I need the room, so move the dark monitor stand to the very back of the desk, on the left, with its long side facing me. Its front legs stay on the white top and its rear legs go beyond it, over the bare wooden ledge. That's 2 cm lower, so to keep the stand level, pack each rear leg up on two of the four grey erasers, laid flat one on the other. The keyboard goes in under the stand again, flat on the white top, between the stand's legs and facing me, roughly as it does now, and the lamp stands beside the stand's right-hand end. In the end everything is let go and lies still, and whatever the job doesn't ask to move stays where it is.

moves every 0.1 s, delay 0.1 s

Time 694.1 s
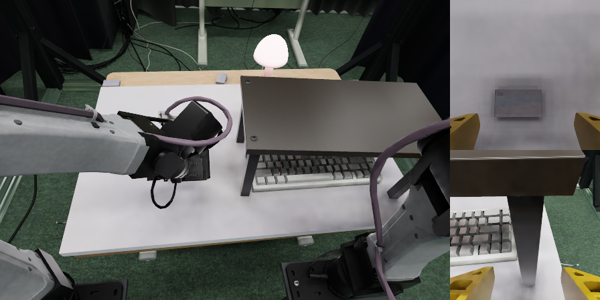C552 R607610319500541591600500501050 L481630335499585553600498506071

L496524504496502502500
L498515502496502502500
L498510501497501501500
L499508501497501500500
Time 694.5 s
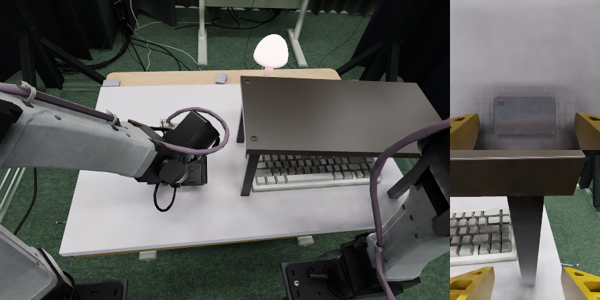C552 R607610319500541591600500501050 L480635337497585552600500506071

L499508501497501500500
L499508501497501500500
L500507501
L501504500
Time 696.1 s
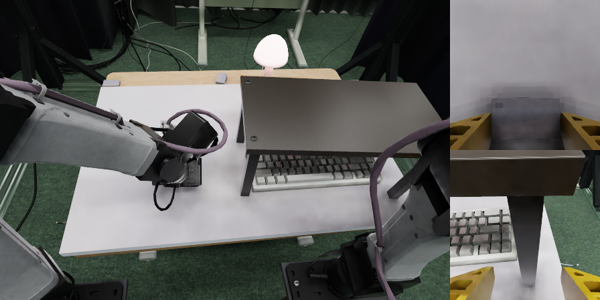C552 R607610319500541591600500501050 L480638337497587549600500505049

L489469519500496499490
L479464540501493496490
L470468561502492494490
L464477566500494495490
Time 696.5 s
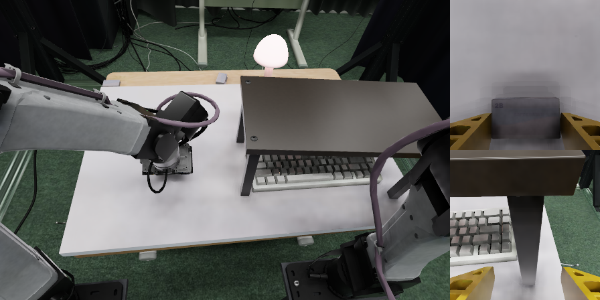C552 R607610319500541591600500501050 L473631343492589545599502512049

L461490565498496498490
L460497564496499499490
L461497565498501499490
L461495568
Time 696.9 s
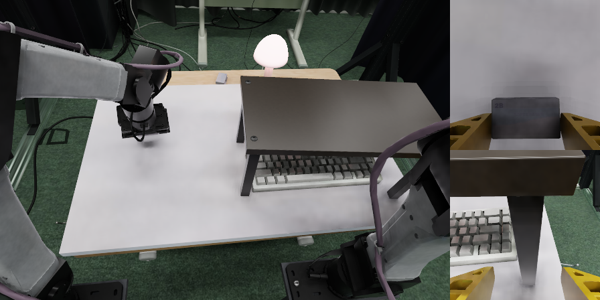C552 R607610319500541591600500501050 L457629365489590541597501523049

L461495567501504499490
L460496568502505499490
L460497568503506499490
L460498569504508499490
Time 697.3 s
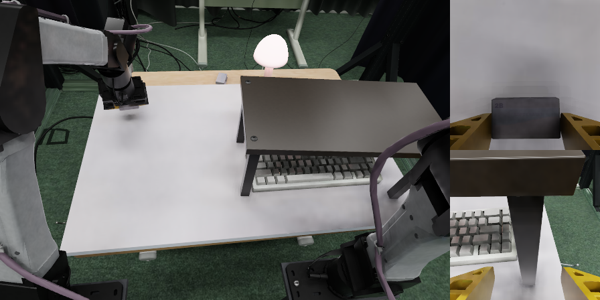C552 R607610319500541591600500501050 L440629387488591540597502525049

L460500568505509500490
L461503568506511501490
L467506558506511501490
L473508550506512501490
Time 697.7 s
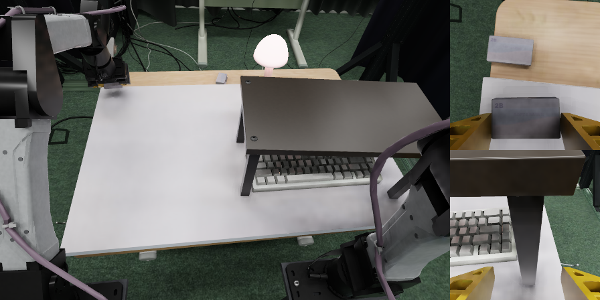C552 R607610319500541591600500501050 L424632410489589544598502521049

L486510533504510500490
L496511522504508499490
L503512511502505499490
L505512508503504498490
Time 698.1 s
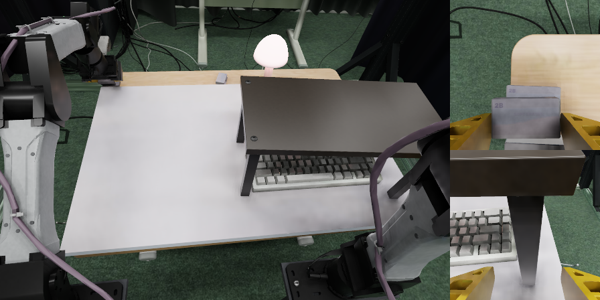C552 R607610319500541591600500501050 L417637419492588547599502514049

L504506508503502499490
L504504504
L504505501
L504505501
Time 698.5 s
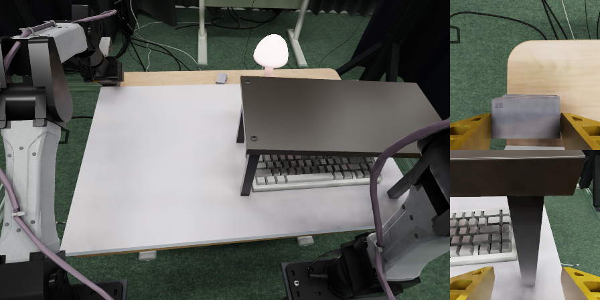C552 R607610319500541591600500501050 L418638421492587549599502512049

L504505501
L504505501
L504504501
L504502501
L503500502
L503500501
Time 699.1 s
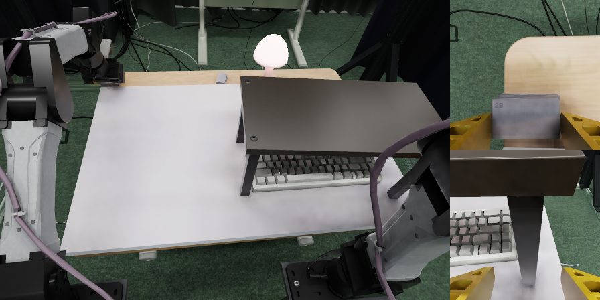C552 R607610319500541591600500501050 L418640420493587548599501512049

L502500501
hold
hold
hold
L500499500500500500514
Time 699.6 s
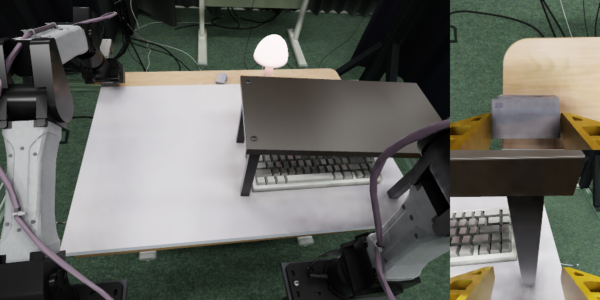C552 R607610319500541591600500501050 L418640421493587549599501512049

L500500500500500500512
L500500500500500500510
hold
hold
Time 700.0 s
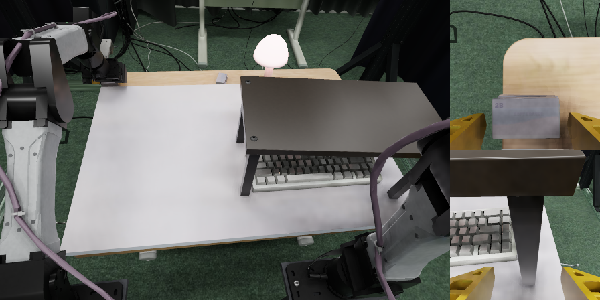C552 R607610319500541591600500501050 L418640421493587549599501512061

hold
L500490498
L500481495
L507470490502499497500
L513459486504497494500
L526451479509494487505
L538446474512491482505
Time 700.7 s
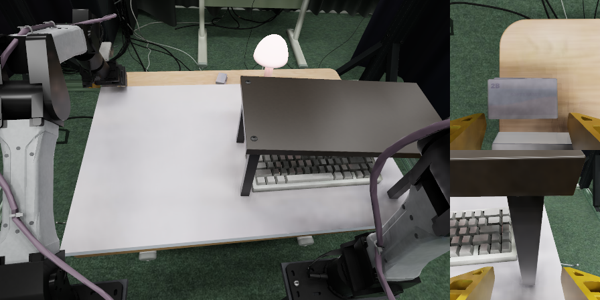C552 R607610319500541591600500501050 L420639416496588547599498513062

L554448465513490475500
L566452459513490469500
L571456454512491465500
L571459451511492463500
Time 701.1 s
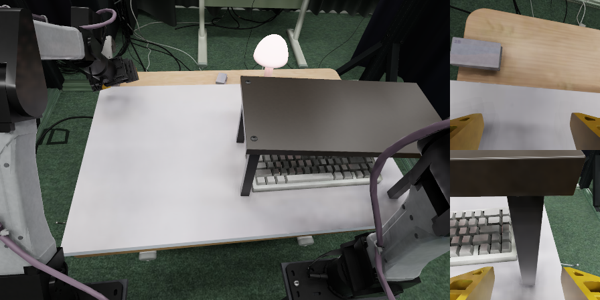C552 R607610319500541591600500501050 L435628406510579560595474519065

L569460450509495462500
L569462448508497461500
L568463447506500461500
L567465445504503462500
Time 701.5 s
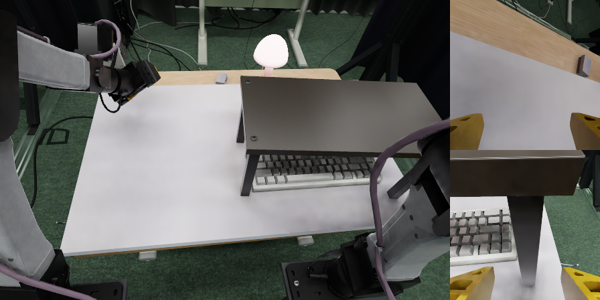C552 R607610319500541591600500501050 L457618392533562571578440516065

L566466444502506463500
L565467443501508464500
L563468442499511464500
L561470441497512465500
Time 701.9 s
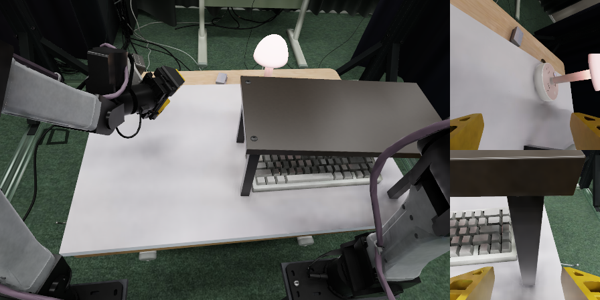C552 R607610319500541591600500501050 L478609376557538573552415503065

L558471440494515466500
L557472439493516467500
L551473443491517470500
L546477447490517474500
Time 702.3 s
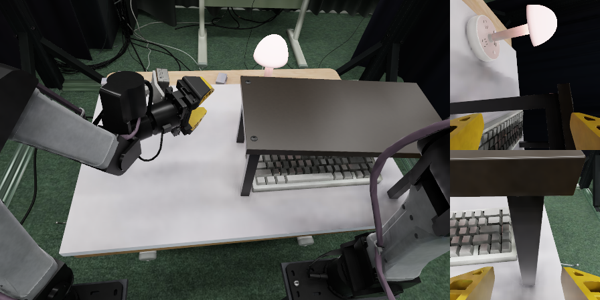C552 R607610319500541591600500501050 L499599359578512562520402493065

L527489466489511483500
L512501482490505492500
L501507493492501497500
L499504494495501498500
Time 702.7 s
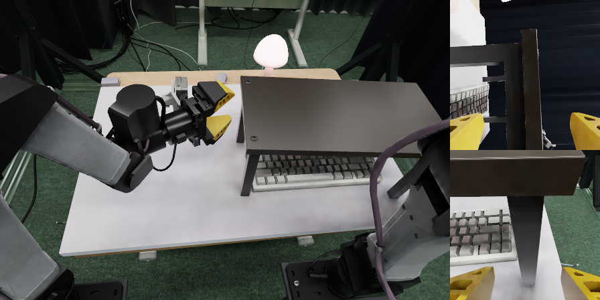C552 R607610319500541591600500501050 L508593349585500552502400498065

L499503494497501499500
L500503494
L500501496
L500499497
